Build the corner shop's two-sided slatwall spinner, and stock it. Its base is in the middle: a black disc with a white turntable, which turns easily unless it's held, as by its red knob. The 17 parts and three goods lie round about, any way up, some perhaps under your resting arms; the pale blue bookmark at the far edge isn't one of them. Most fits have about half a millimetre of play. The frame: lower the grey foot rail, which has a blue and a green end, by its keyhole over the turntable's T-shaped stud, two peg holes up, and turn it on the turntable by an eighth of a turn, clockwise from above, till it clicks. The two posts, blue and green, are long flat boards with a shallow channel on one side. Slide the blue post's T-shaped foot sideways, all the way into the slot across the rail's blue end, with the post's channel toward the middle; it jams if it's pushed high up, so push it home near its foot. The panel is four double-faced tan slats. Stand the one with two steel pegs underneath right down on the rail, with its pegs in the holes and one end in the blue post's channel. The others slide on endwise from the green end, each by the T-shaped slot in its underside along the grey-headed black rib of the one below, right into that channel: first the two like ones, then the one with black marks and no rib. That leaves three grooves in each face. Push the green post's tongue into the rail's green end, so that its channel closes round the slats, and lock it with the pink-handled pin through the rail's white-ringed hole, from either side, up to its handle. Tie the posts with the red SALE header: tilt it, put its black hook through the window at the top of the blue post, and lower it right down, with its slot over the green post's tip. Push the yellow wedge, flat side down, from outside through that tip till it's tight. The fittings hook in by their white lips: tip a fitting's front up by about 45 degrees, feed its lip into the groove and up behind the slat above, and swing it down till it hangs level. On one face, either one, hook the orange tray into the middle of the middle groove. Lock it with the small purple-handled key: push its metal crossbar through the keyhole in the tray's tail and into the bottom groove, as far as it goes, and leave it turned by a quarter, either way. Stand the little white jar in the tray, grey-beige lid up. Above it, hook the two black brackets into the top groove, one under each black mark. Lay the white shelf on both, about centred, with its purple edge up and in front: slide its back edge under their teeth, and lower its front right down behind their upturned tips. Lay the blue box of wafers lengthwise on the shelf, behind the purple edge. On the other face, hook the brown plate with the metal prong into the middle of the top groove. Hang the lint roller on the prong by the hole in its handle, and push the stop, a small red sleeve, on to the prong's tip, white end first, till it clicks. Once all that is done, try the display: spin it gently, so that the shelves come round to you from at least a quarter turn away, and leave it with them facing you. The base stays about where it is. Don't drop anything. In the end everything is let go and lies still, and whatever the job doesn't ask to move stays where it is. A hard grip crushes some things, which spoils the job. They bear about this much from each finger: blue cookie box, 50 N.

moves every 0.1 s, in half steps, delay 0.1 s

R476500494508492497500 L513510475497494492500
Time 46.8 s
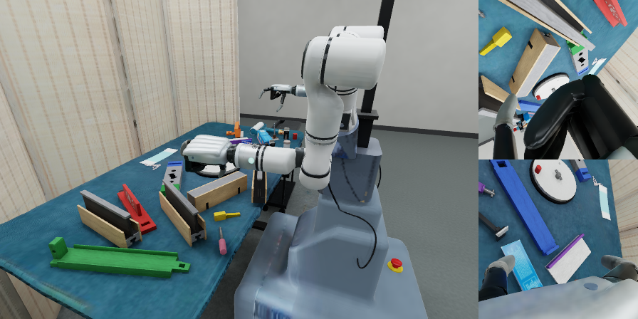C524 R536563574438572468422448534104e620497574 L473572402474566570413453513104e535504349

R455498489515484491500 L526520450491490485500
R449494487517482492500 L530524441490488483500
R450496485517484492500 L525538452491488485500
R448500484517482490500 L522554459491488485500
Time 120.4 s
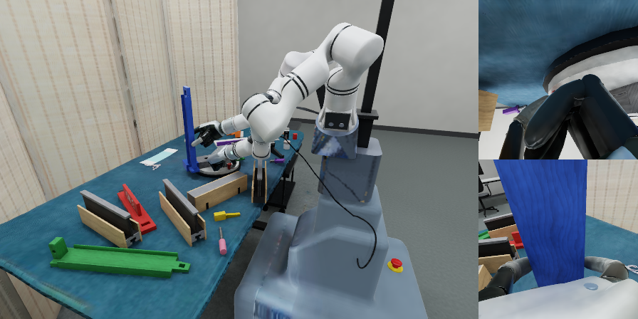C524 R449583480422529445445511583061e545516493 L487613489538571559416500554018e511535393

R505502493
R505502493
R505502493
R505500493
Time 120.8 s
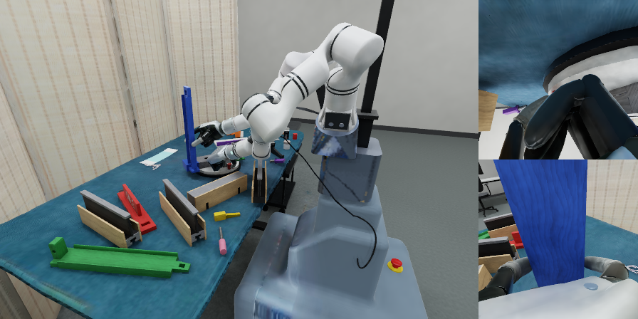C524 R450583480422529445445510583061e545516492 L487613489538571559416500554018e511535393

R505500493
R503500493
R501502492
R501502492
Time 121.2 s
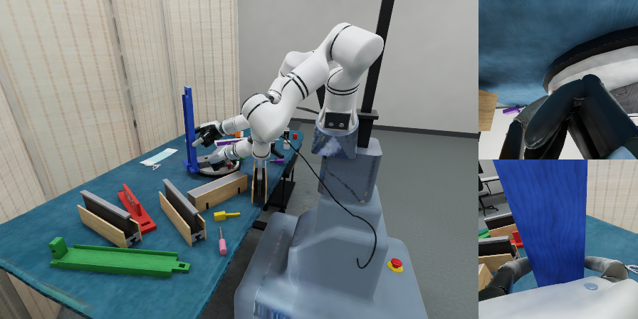C524 R450583480422530445445510583061e545516492 L487613489538571559416500554018e511535393

R501500492
R501500492
R501502492
R501502492
R501500492
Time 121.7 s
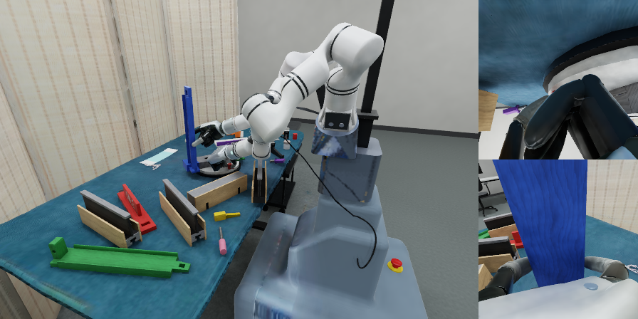C524 R450583480422530445446510583061e545516492 L487613489538571559416500554018e511535393

R501500492
R501500492
R501500492
R501500492
R501500494
R501500494
R501500494
R501500494
R500502496498494499490
R500502500496490498490
R500500504499490497490
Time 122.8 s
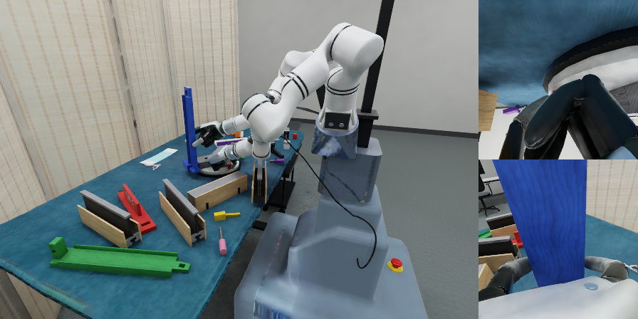C524 R450583479423529443444511582061e545515493 L487613489538571559416500554018e511535393

R499500508501490498490
R499500506500494500490
R498500504
R499500502503502499490
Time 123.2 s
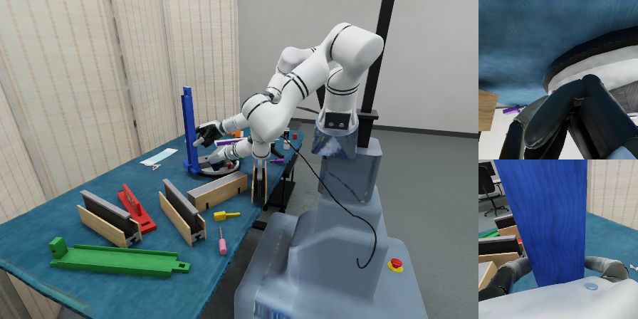C524 R451583479426529439440513579061e543512497 L487613489538571559416500554018e511535393

R499500502503506499490
R500500500502504501490
R503500499502500501490
R503500497
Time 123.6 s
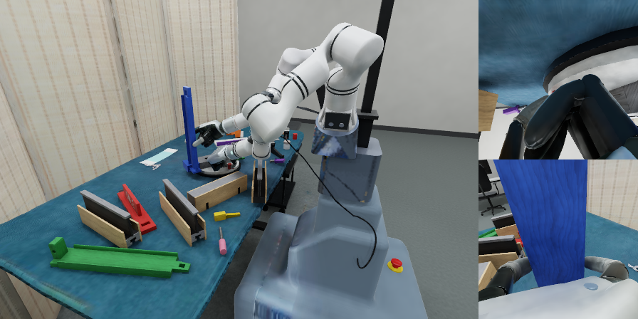C524 R450583479425530440441512580061e543513495 L487613489538571559416500554018e511535393

R502500496500502500490
hold
hold
hold
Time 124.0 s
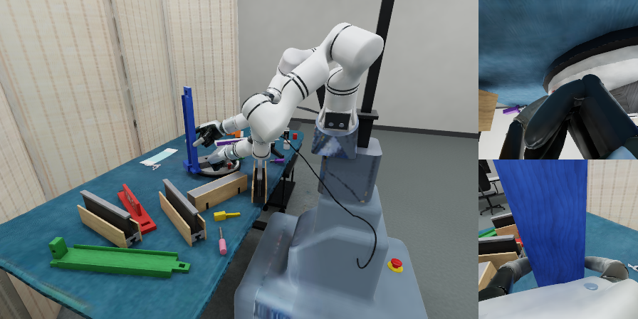C524 R451583479425530441442512580061e544513495 L487613489538571559416500554018e511535393

hold
R497500503500506500490
R491500507500512500490
R490500509500516500490
R489500510497514501490
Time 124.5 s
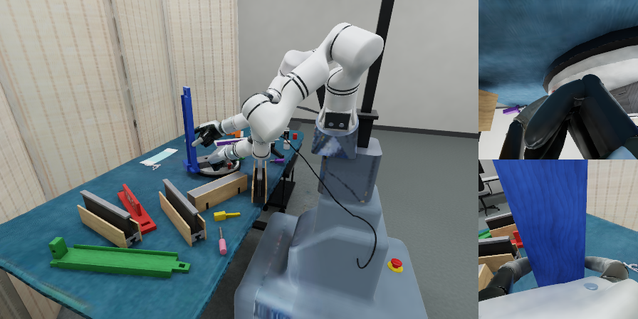C524 R449583480422531445446511583061e545516492 L487613489538571559416500554018e511535393

R490500509497512501490
R491502507500510500490
R496498509499510502490
R502496512499510502490
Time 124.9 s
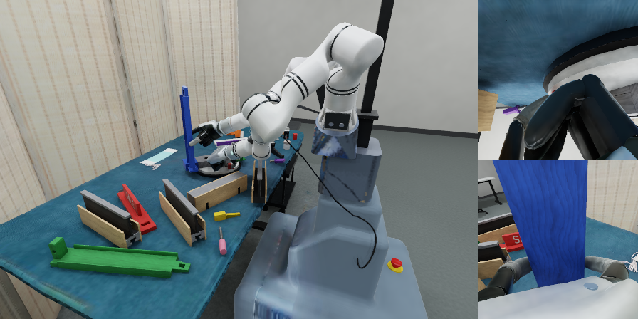C524 R448583482418530451453512587061e548521488 L487613489538571559416500554018e511535393

R503496512500510500490
R502496510502506501490
R499496506
R498496506 L496500498
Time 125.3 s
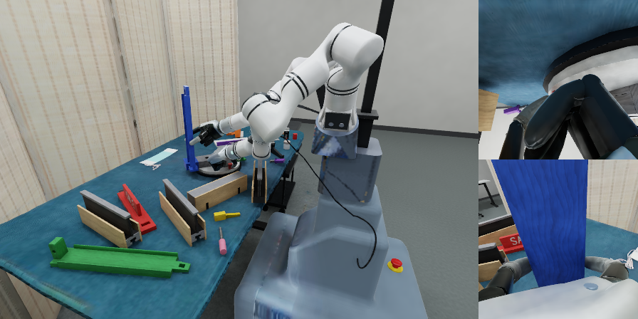C524 R448583483417530454455513589061e549521486 L488613489539571559416500555018e511535393

R498496506 L496500498
R498496506 L496500498
R498496506 L496500498
R498498506 L496500498
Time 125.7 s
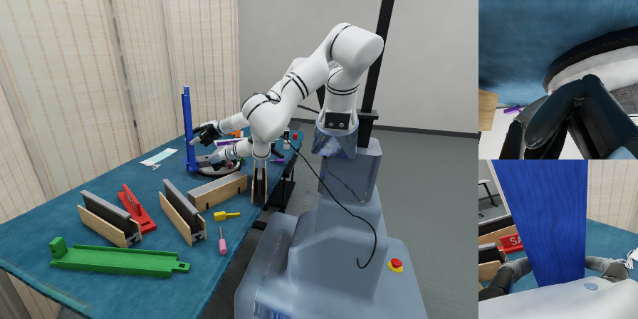C524 R448583483417530454455513589061e549521486 L488613489539571559416500555018e511535393

R498498506 L496500498
R498498506 L496500498
R498498504
R498498504
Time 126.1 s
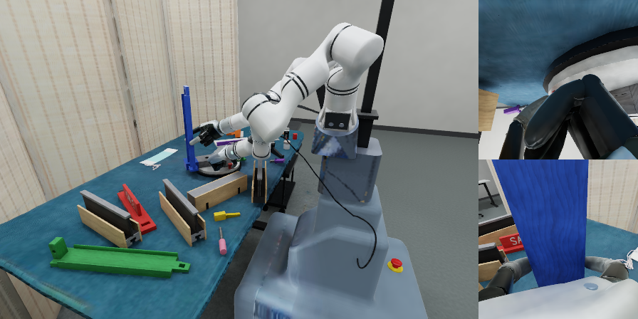C524 R448583483417530454455512589061e549520486 L488613489539571559416500555018e511535393

R498498504
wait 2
R500500500502496501490
R502502494503490499490
R502502494503492499490
R502502496
R502502496
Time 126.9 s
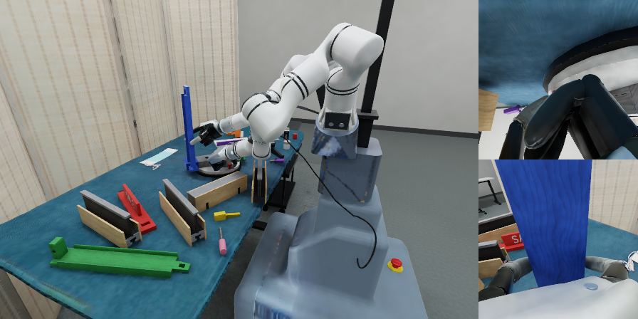C524 R448582483418530452453511587061e547518488 L488613489539571559416500555018e511535393

R502502496
R502502496
R502502496
R502502496
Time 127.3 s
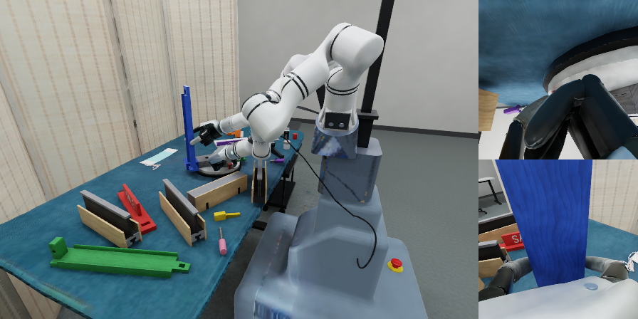C524 R448582483418530451452511587061e547518488 L488613489539571559416500555018e511535393

R500502496
hold
hold
hold
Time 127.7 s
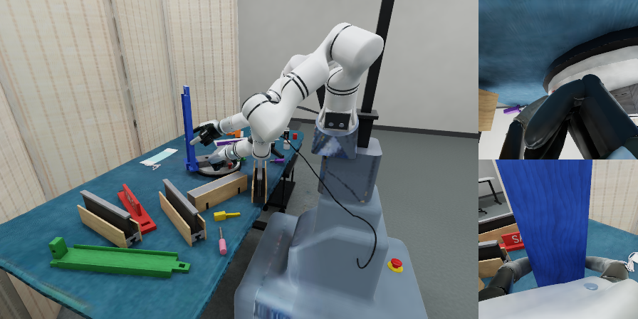C524 R448582483418530451452511587061e547518488 L488613489539571559416500555018e511535393

hold
hold
hold
L500500500500500500524
L502500501500500500524
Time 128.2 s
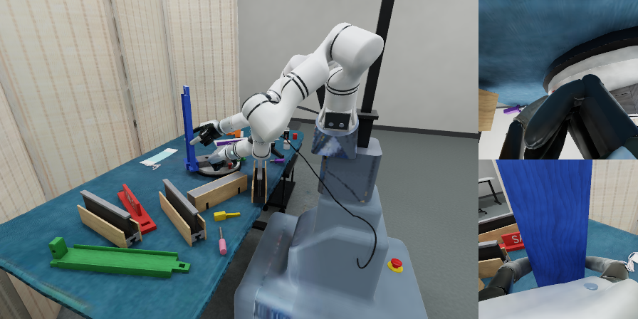C524 R448582483418530451452511587060e547518488 L488613489539571559416500555018e511534392

L495488491500500500513
L482476477499500502505
L467480471504490500508
L464488473511482494507
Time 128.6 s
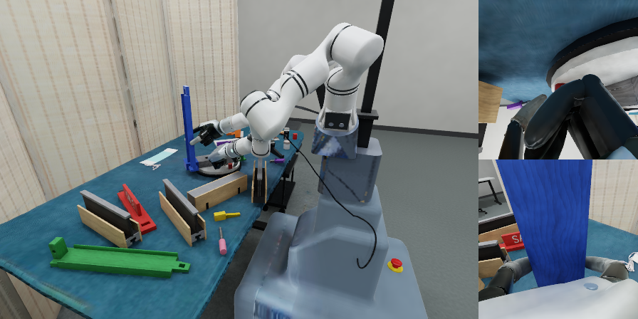C524 R448582483418530451452511587060e547518488 L488610488540569560416500555031e511533391

L466498477516476489536
L465502480517474490535
L467504481519474491540
L465502480519474491534
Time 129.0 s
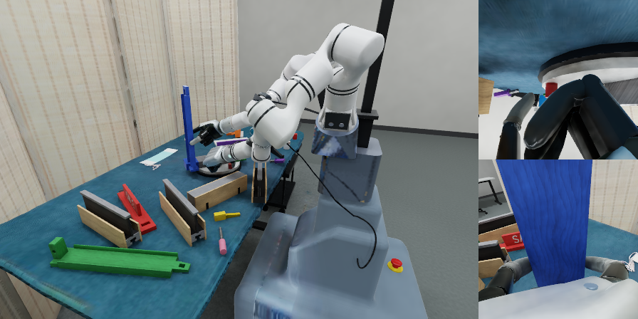C524 R448583483418530451452511587060e547518488 L482609485534557574409502541070e516537386

L467504481517476490519
L470502483515478491507
L478502484509482493500
L481504494505490498500
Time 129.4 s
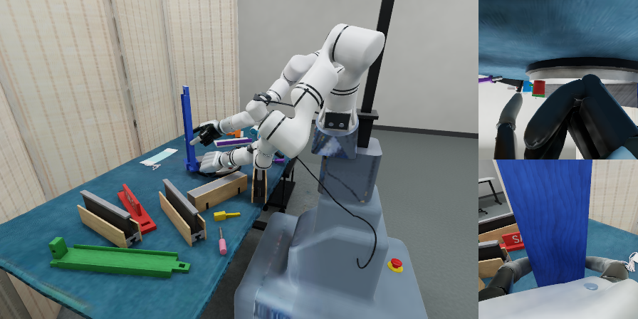C524 R448583483418530451452511587060e547518488 L478609483526544586404505527094e521542385

L482506501
L487504499
L490502502
L487504505
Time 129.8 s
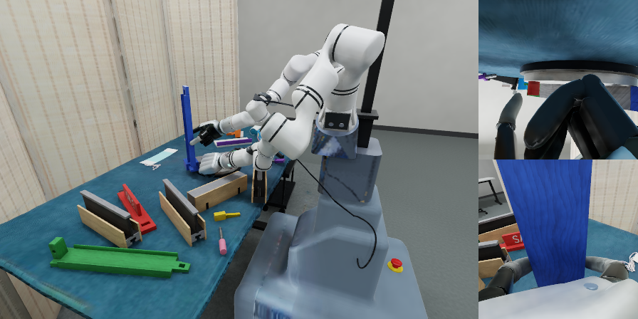C524 R448583483418530451452511587060e547518488 L476610484524542587403506524094e522544386

L489502504e487494514
L490500498e489492506
L489502491
L489502491
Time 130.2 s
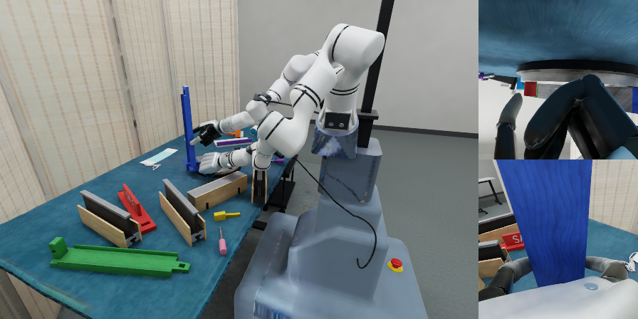C524 R448583483418530451452511587060e547518488 L476610486525542587403506524094e521543388

L489500491
L492498494
L492500494
L495500496
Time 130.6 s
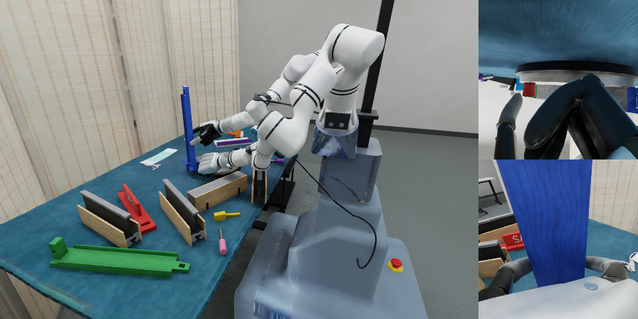C524 R448583483418530451452511587060e547518488 L475611485524543587403505524094e521543388

L497500497
hold
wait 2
R503498499502496501490
R506498496501494503490
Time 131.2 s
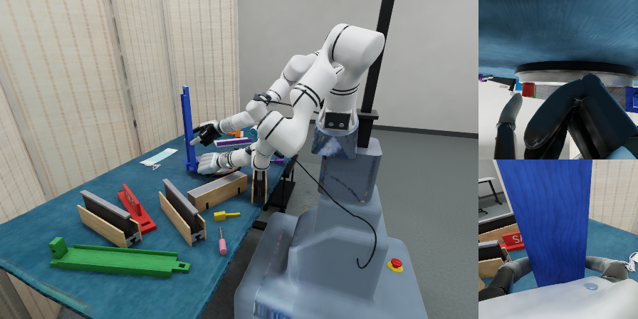C524 R448583482418530451452511587060e547518488 L475611485524543587403505524094e521543388

R503498497
R500500500
R498500499
R499500497
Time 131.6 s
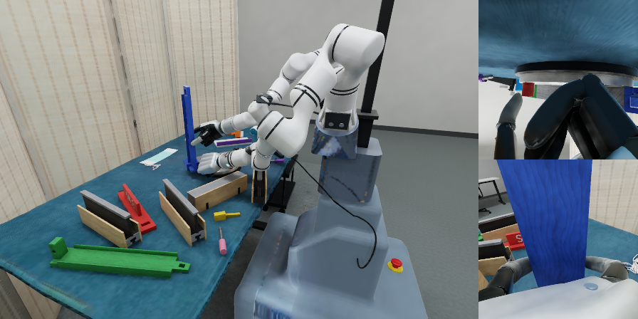C524 R449583482419530449450510586060e546517489 L475611485524543587403505524094e521543388

R501500498
R503502497
R503500497
R503500497
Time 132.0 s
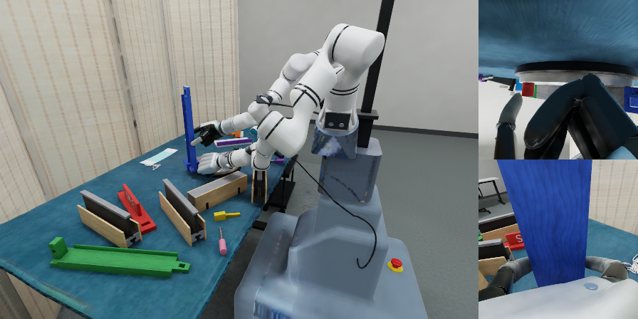C524 R449583481419529449450510586060e547517489 L475611485524543587403505524094e521543388

R503500497
R503498499
R501498498
R501500498
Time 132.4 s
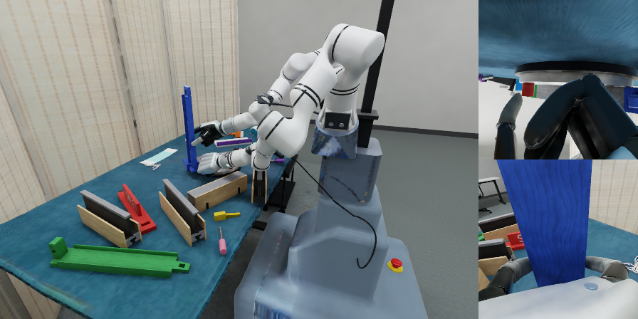C524 R450582481419530449449510586060e547516488 L475611485523543587403505524094e521543388

hold
hold
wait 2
R503500493
R506500487500498500490
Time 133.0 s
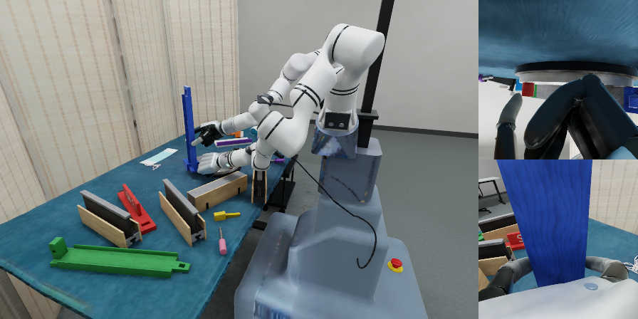C524 R450582480419530449450510586060e547517488 L475611485523543587403505524094e521543388

R508500486
R507502488503496499490
R508506497
R510506498
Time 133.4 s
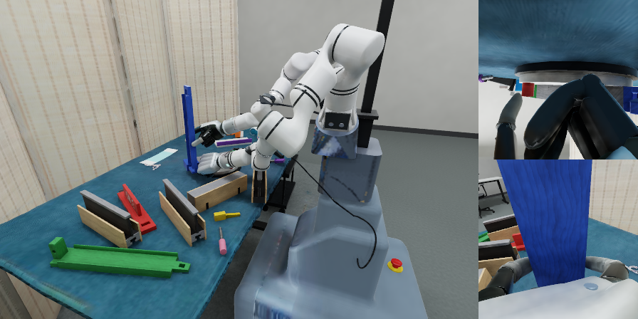C524 R451582477420529447447510585060e547516487 L475611485523543587403505524094e521543388

R510504498
R508506497
R507510503
R507510505
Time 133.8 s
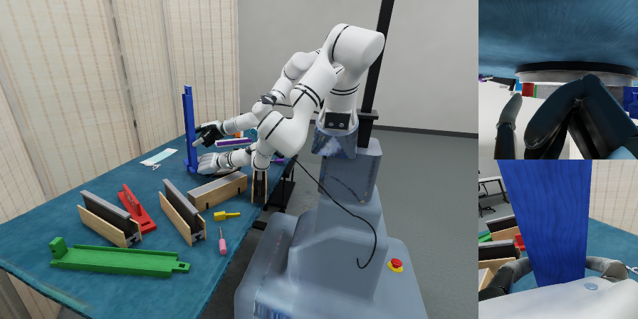C524 R451581475420529447447509584060e547516486 L475611485523543587403505524094e521543388

R506510507
R506510507
R506510507
R506510507
R504508506
R503506503
R501504503
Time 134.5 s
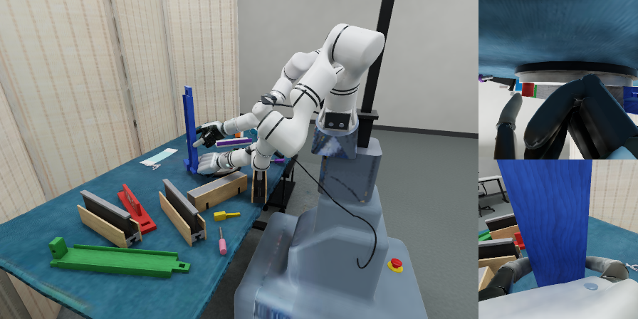C524 R452582476420530447448509585060e547516486 L475611485523543587403505524094e521543388

hold
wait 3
R494472498
R492444494
R485424496498498504490
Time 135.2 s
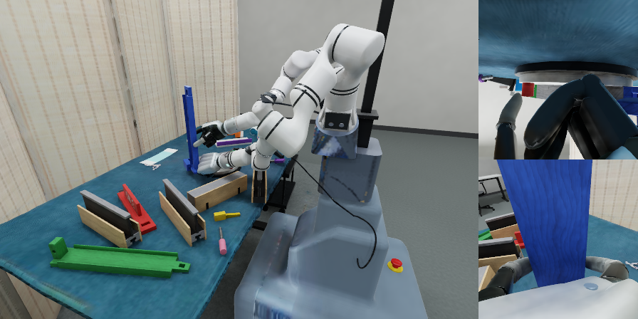C524 R452580476421531448448510585060e546513487 L475611485523543587403505524094e521543388

R488430497
R496446509500496500490
R499456517
R505456548502492501490
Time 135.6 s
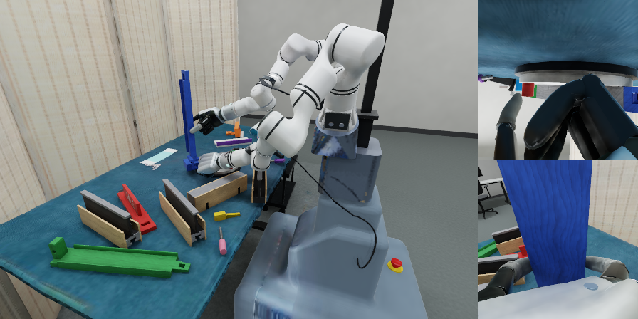C524 R450567477421530446446510584060e543500491 L475611485523543587403505524094e521543388

R510448568501488503490
R514458578502486501490
R516474570503486499490e496452590
R518484569503486499490e501466590
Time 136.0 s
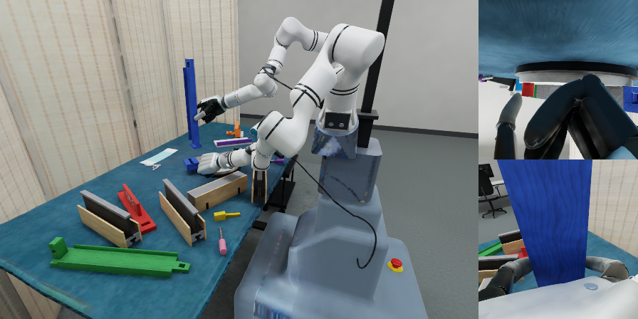C524 R453559489426529439439509579060e541487505 L475611485523543587403505524094e521543388

R511488544500492500490
R511494544500492500490
R516496553498486499490
R519496578502488501490
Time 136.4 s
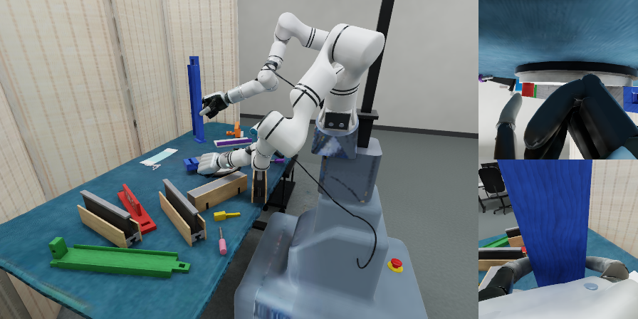C524 R456557500431529434433510574060e542482518 L475611485523543587403505524094e521543388

R512496549502492501490
R514502543501492498490
R516502553500488500490
R521506579502488501490
